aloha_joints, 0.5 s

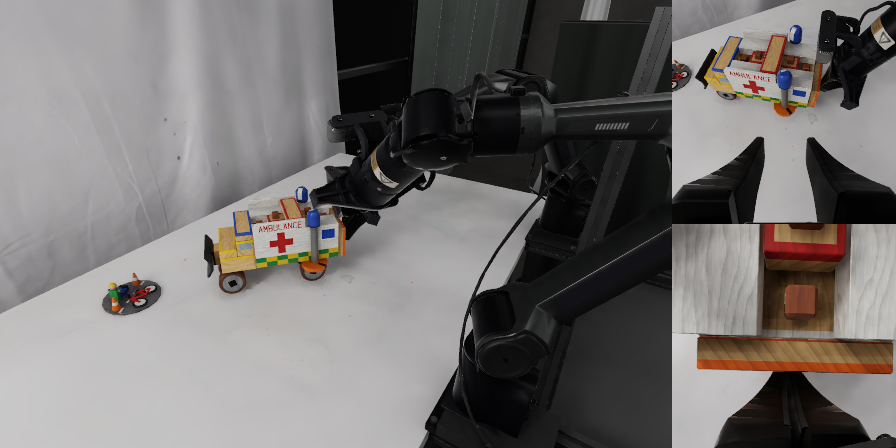R joints 48 126 -99 5 45 -6, 352 93 86, 25 32 -91, 77 -64 -1, 0. L joints 24 53 -40 -43 58 67, 240 255 241, 63 -36 -69, -49 -87 -1, 34. Camera -47 715 497, 50 -73 -47, -83 -56 0
[0.411, 0.928, -0.695, -0.750, 1.015, 1.166, 0.34, 0.833, 2.207, -1.719, 0.083, 0.782, -0.104, 0.00]

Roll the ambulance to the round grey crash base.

[0.411, 0.928, -0.695, -0.750, 1.015, 1.166, 0.35, 0.841, 2.356, -2.023, 0.068, 0.923, -0.080, 0.00]
